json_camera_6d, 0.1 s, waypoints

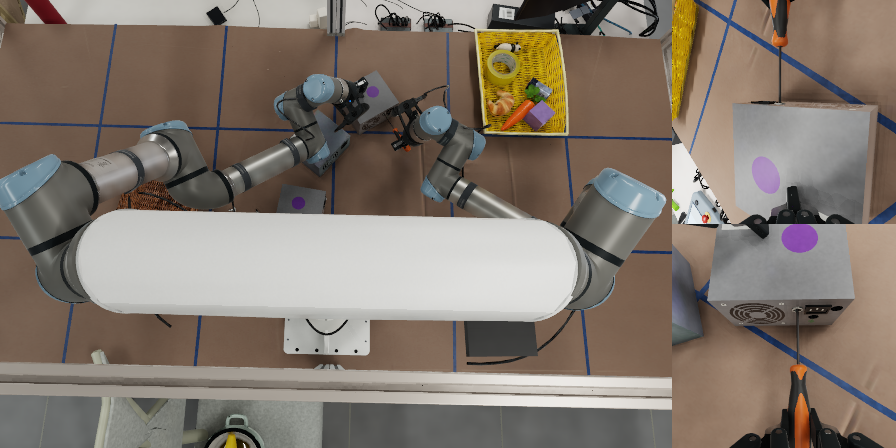R 221 -269 1682, -15 4 99, 86 -50 15, 24. L 81 -425 1687, 43 -17 89, -71 55 45, 0. Camera 1627, 1 -25 -97
{"right": {"position": [0.221, -0.269, 1.682], "rotation": [-0.496, -0.867, -0.041, 0.855, -0.497, 0.149], "gripper": 0.024}, "left": {"position": [0.081, -0.425, 1.687], "rotation": [0.560, 0.820, -0.117, -0.708, 0.548, 0.445], "gripper": 0.000}}

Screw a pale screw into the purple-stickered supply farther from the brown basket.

{"right": {"position": [0.228, -0.270, 1.680], "rotation": [-0.403, -0.915, 0.008, 0.741, -0.321, 0.590], "gripper": 0.000}, "left": {"position": [0.077, -0.422, 1.693], "rotation": [0.562, 0.819, -0.117, -0.715, 0.553, 0.428], "gripper": 0.000}}
